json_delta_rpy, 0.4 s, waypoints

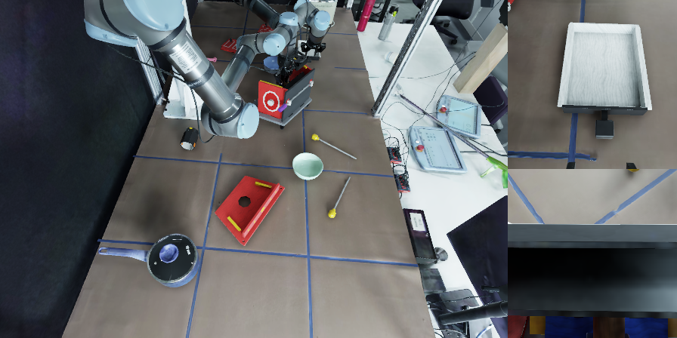R 479 -14 168, 4 -1 -100, -59 -80 -2, 26. L 640 366 102, 0 48 -88, 100 1 1, 47. Camera 404 -1125 1024, -3 57 -82, 100 7 1

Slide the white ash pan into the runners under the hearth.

{"right": {"grip": 0.00}, "left": {"position": {"x": 9.9, "y": 23.0, "z": -21.1}, "rotation": {"roll": 1.5, "pitch": 0.6, "yaw": -1.6}, "grip": 0.53}}
